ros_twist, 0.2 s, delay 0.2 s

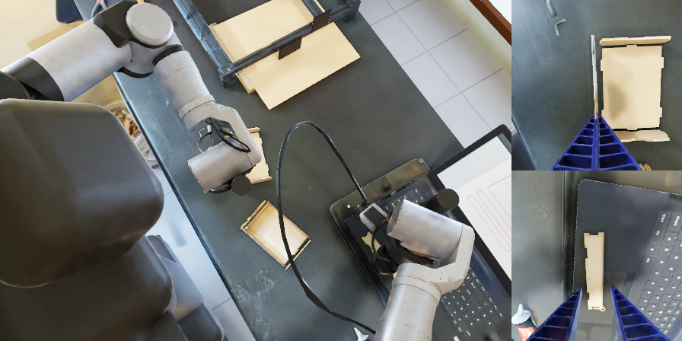R 457 -309 67, 0 1 -100, 100 4 0, 40. L 288 78 41, 13 27 -95, 92 -39 1, 3. Camera 159 -212 1043, 17 24 -96, 81 -59 0

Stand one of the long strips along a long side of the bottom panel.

right_twist: {linear: {x: 0.002, y: 0.003, z: -0.026}, angular: {x: 0.00, y: 0.00, z: 0.00}}
right_gripper: {position: 0.040}
left_twist: {linear: {x: -0.001, y: 0.001, z: -0.028}, angular: {x: 0.00, y: 0.00, z: 0.00}}
left_gripper: {position: 0.000}
